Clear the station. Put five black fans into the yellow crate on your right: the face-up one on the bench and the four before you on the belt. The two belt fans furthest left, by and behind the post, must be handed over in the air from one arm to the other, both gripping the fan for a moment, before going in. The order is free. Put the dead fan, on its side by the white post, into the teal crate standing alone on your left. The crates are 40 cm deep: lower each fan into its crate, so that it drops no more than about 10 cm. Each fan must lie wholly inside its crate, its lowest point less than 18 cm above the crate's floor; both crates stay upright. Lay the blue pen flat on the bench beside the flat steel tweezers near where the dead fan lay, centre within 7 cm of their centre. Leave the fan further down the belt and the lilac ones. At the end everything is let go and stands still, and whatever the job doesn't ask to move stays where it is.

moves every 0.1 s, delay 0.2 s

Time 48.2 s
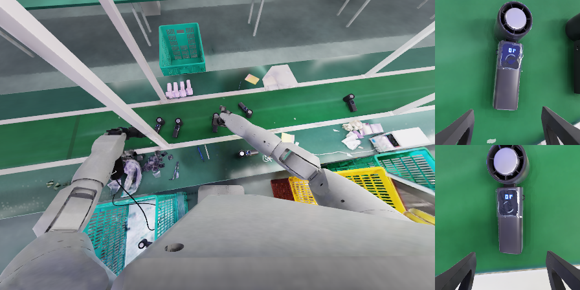C570 R501702367479592535597524495064e585627273 L372704351528580553596477483062e386615227 E500571

hold
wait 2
R498512504 L502511507500503499500
R496523509 L505520513499505499500
R494532512499500500500 L507526521500504499500
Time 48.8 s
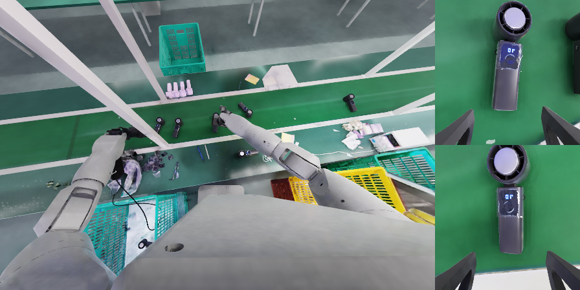C570 R501702368479591534597524495064e584627273 L372705351529580552596477482062e387616229 E500571

R492535512 L512525526501503498500
R493526509 L510518521
R493523509 L510518519
R492525510 L509521516
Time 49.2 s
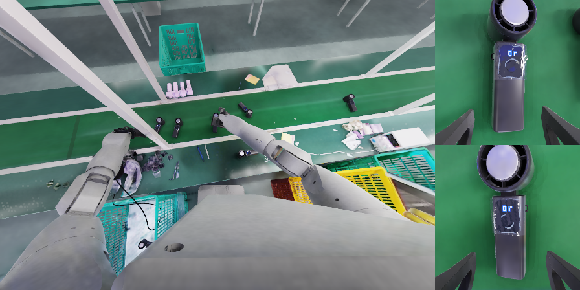C570 R499714372478592533597525494064e576626276 L374715356533580549594475477062e394618242 E500571

R495526511 L507521515
R493521507 L512517516
R496513504500499499486 L508510510500500500487
R497506503500499499486 L505503509501500500487
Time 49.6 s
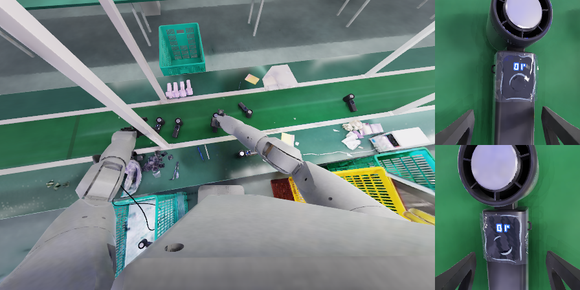C570 R497723375478592533597525494064e567625278 L377723361533580549594475477062e402619253 E500571

R499502502500499499460 L499501502501500500460
R500501501500500499460 L498502500500499500460
R501502500500500500461 L498502499499499500460
R501502500501499500461 L498502499500500500460
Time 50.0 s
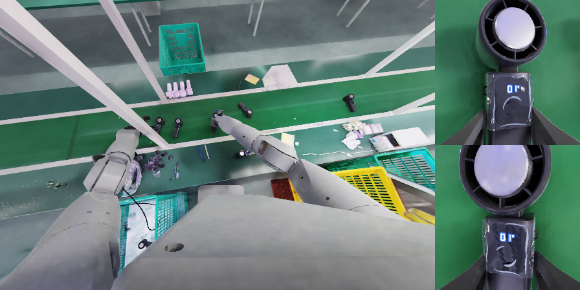C570 R495724376478592533597525494040e562623280 L379723364534579551594475476040e406619259 E500571

R502503499500500499461 L498502499500500500460
R502498500 L498489499
R501493500 L498476499
R500489500 L489469493
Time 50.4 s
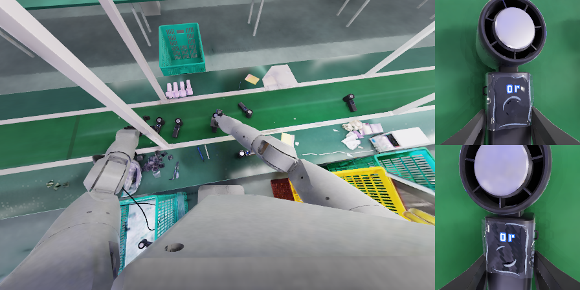C570 R496724376478592533597525495040e562623280 L379723364534580550594475476040e405619257 E500571

R502489501 L477467490
R503490502 L474469491
R503489501e510506495 L473474490
R503489499501500501490e511507493 L472478488
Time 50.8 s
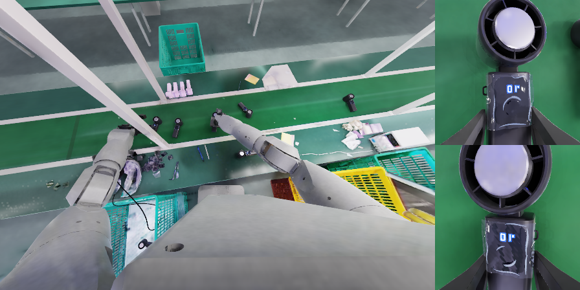C570 R495721376479592533597524495040e565624279 L376713361534580549594475477040e396618247 E500571

R502488498 L471479486
R503495497 L479484491
R506494497 L482486486501498501490
R505496499 L492490490
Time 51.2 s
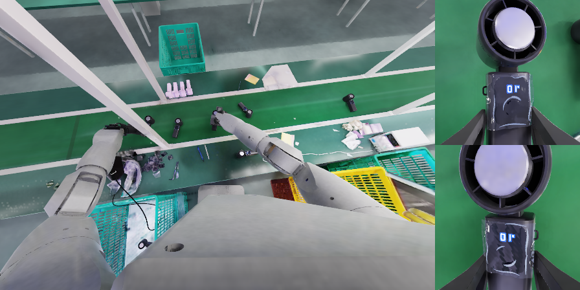C570 R495716376478591534597525495040e569625278 L366705356533581549594476477040e389614240 E500571

R505491499 L494489482501498500490
R507488499502500500490 L488487477501497501490
R505490499 L489488480
R508493497 L493494480500497502490e493500472
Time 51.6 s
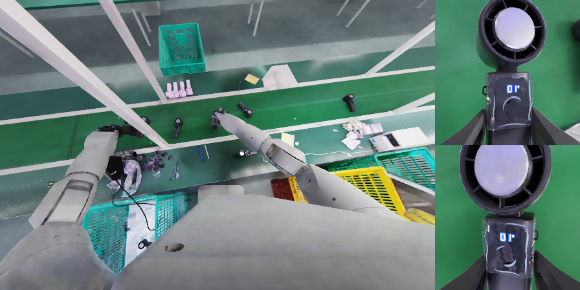C570 R497713374478592534597525496040e572626276 L363700352531580551595476480040e384612232 E500571

R506496498 L501495485501496502490e497503474
R507493497501500502490 L512496482502496501490
R506495499 L513501479
R508492497502500501490 L510503475500497501490
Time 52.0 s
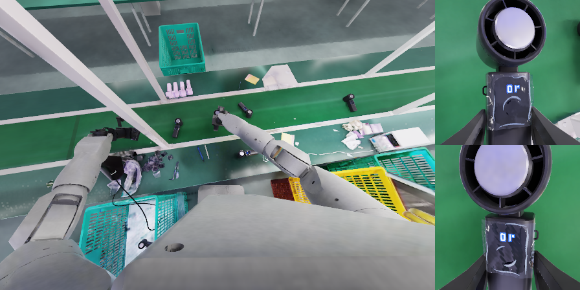C570 R499710373478591535597525496040e577627275 L359695345525580555597480485040e381610221 E500571

R506495498 L505498481501496501490
R504497500 L503495490501497501490
R506496498 L509498487501497500490
R505495498 L508498488502497501490
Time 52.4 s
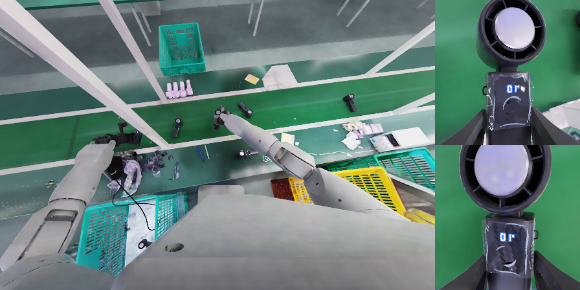C570 R501708372477590536596526497040e581627273 L362697337521581555598481490040e380610210 E500571

R507492497502501501490 L512498481502496501490
R507496498 L510502482501496501490
R508493497 L516501478501496500490
R506497497 L512501484501497500490
